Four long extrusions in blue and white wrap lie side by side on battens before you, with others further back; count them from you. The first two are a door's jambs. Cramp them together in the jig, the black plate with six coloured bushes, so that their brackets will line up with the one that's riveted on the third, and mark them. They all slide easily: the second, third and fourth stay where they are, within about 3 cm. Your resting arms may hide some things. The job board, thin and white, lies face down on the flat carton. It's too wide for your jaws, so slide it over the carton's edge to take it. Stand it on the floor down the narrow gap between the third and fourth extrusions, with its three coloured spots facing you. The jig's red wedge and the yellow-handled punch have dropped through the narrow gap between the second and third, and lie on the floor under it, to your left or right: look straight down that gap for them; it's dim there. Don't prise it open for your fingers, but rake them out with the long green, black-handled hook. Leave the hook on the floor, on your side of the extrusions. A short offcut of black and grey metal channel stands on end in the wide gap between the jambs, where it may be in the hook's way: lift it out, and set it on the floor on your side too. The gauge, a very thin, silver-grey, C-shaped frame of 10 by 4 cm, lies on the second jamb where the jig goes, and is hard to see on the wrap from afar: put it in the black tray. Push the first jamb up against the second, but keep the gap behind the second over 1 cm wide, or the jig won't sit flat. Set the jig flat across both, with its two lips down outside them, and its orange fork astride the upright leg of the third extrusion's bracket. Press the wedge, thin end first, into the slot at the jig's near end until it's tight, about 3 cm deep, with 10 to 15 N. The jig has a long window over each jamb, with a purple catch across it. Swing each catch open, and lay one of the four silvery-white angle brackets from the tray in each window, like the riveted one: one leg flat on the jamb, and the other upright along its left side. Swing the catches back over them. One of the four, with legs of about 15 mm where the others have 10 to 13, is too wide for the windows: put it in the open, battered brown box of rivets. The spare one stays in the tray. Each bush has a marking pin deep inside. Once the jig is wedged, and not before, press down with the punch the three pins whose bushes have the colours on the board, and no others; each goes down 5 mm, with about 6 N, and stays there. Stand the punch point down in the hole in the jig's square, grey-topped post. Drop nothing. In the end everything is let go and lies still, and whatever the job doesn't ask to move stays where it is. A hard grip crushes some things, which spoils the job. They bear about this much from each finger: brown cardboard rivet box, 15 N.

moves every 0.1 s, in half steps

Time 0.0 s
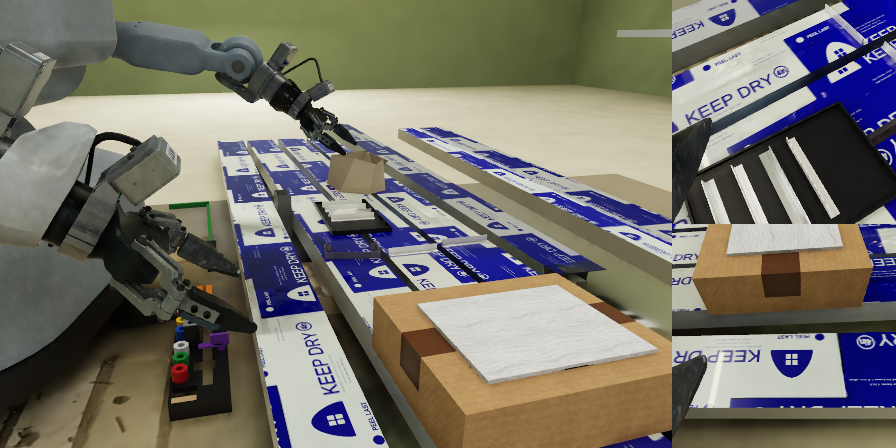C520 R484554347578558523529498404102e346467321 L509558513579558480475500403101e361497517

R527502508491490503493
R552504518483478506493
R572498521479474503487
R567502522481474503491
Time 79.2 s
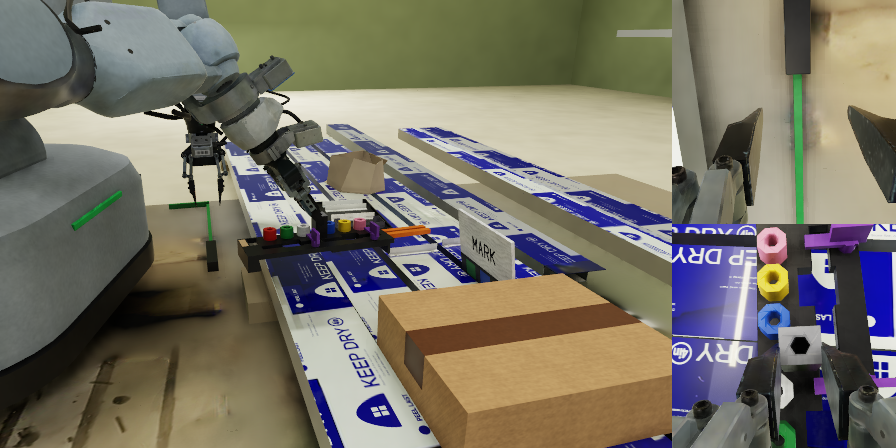C520 R494571444550584519539498408022e430506342 L429589518504598482403499475049e403434567

R522494513498510498490
R517498511500508498490
R515498506500510498490
R517498505498510498490e526496518
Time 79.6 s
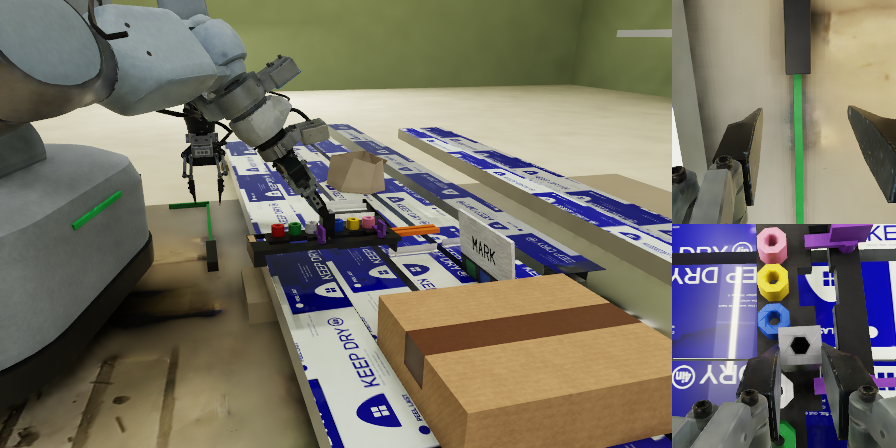C520 R497571446552584515531498405022e434507347 L429589518504598482403499475049e403434567

R517496509500510498490e530494519
R515496506
R506498503
hold
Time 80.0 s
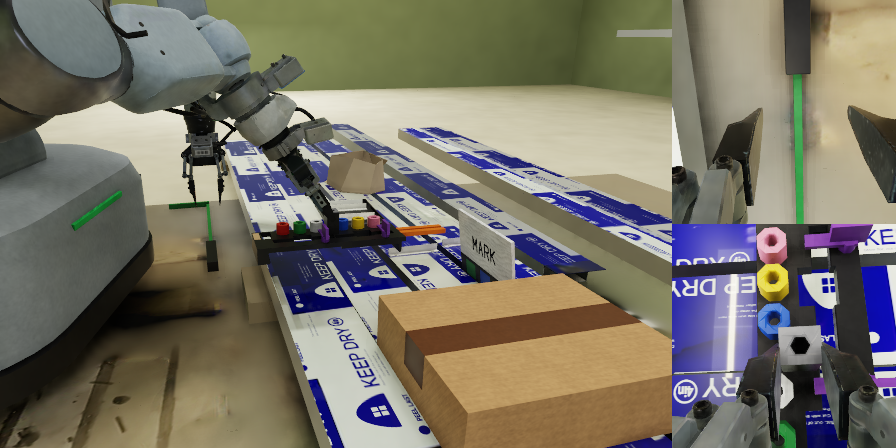C520 R499571447553584513528498404022e437506349 L429589518504598482403499475049e403434567

R502498500
R502496500
R504496501
R504496499
R502498500
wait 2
R493508519
R486516538
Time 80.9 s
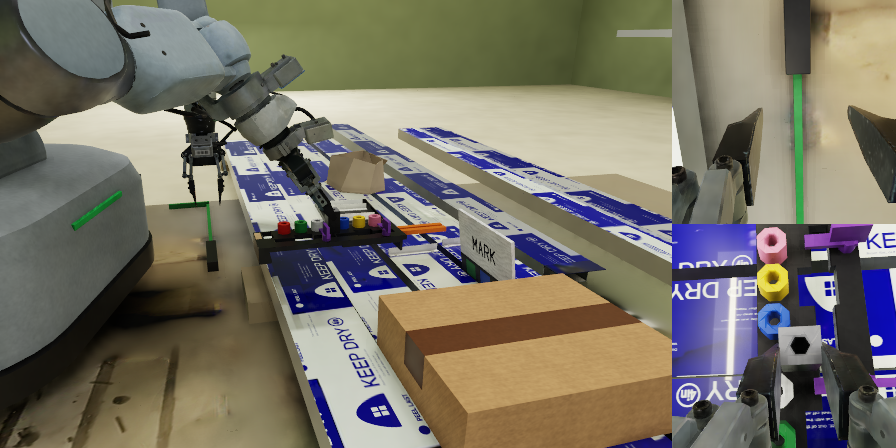C520 R499570448554583513528497404022e437506350 L429589518504598482403499475049e403434567

R485516532
R488518525
R492518523
R485518530
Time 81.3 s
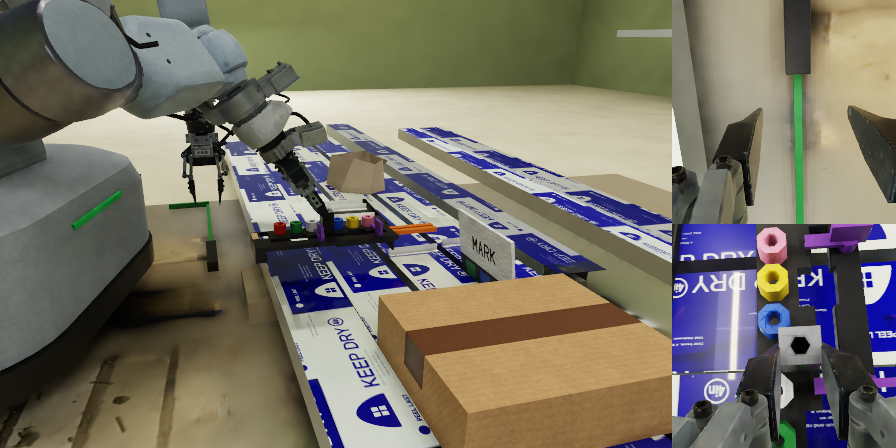C520 R497574456554583513528498404022e437508356 L429589518504598482403499475049e403434567

R489514517
R495516509
R497518506502502500490
R495518505
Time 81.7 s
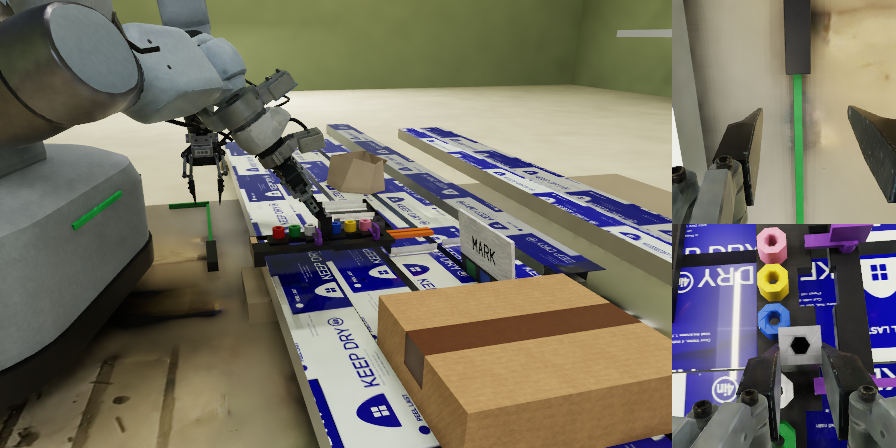C520 R496576457554583514527498404022e436509358 L429589518504598482403499475049e403434567

R495518505e506498503
R497516506e505498505
R499514506
R497514506
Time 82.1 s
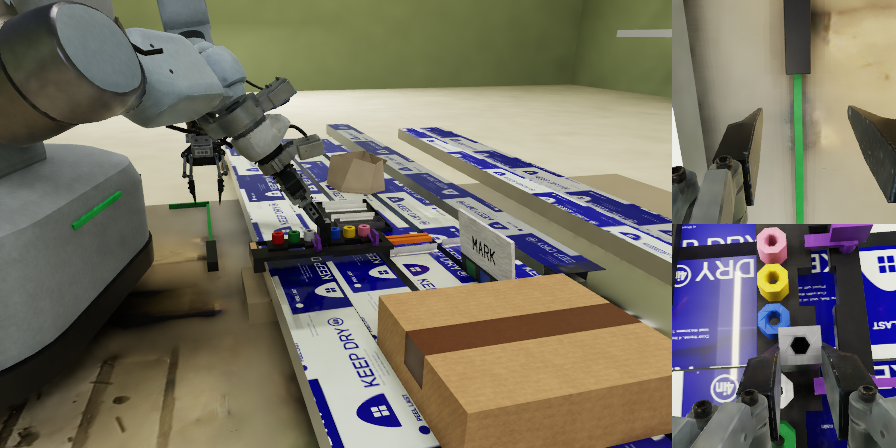C520 R496579458554583514527498404022e437509359 L429589518504598482403499475049e403434567

R497510506
R496506501
hold
hold
R499506504
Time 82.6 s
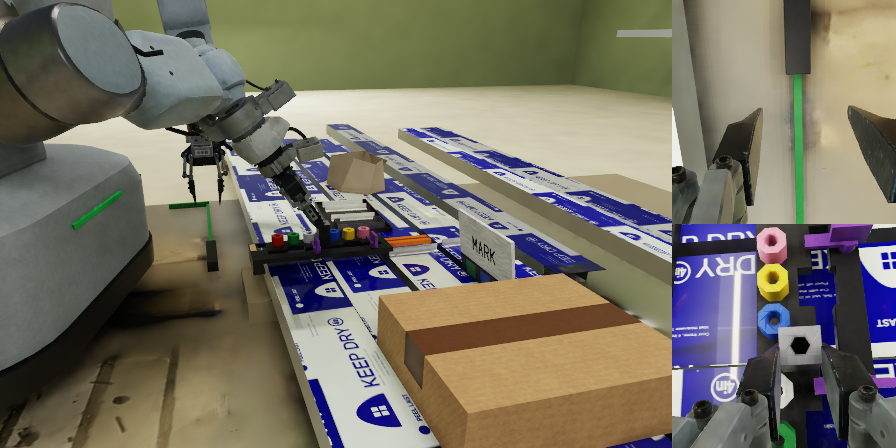C520 R495580458554583514527498404022e437509359 L429589518504598482403499475049e403434567

R499512504
R498514502
R498514500
R498514502
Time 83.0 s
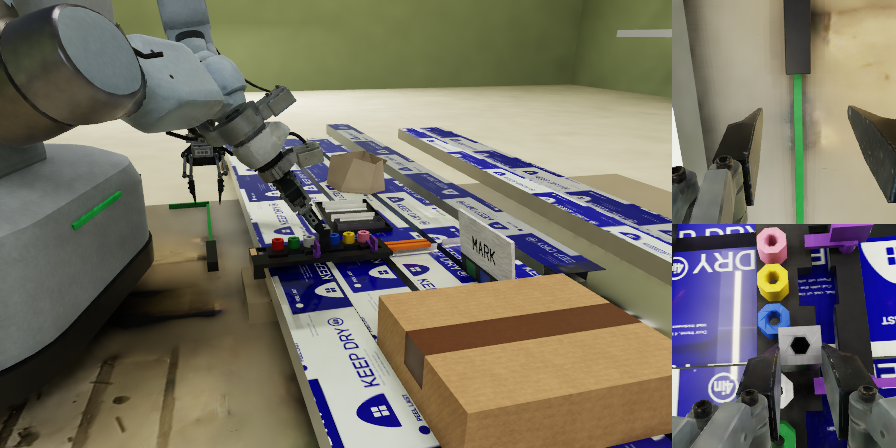C520 R495582459554583514527498404022e436509360 L429589518504598482403499475049e403434567

R498514502
R498512502
R498512502
R498514502
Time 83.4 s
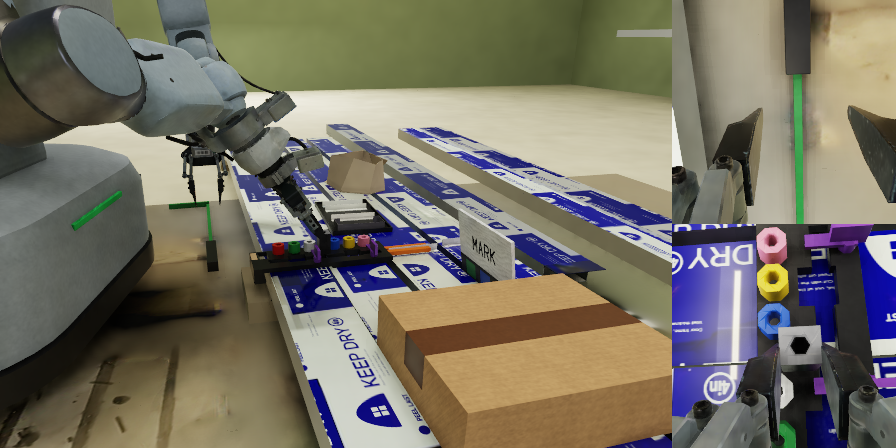C520 R495584459554583514527498404022e436509360 L429589518504598482403499475049e403434567

R498514502
R498516500
R500500500
R500500500500500500490
